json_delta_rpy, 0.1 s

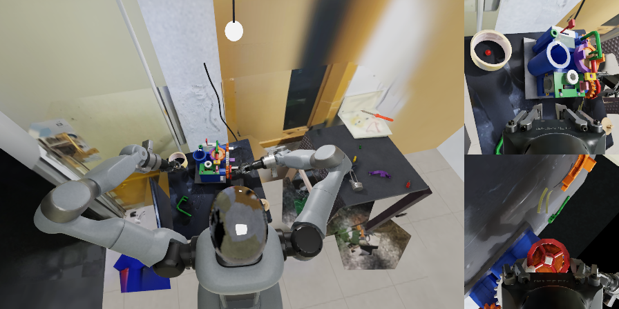R 461 -6 86, -12 98 -18, -66 5 75, 73. L 436 231 195, 22 -50 -84, -10 -87 49, 24. Camera -173 16 1247, 54 -3 -84, -8 -100 -2

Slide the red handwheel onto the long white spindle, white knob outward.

{"right": {"grip": 0.56}, "left": {"grip": 0.25}}
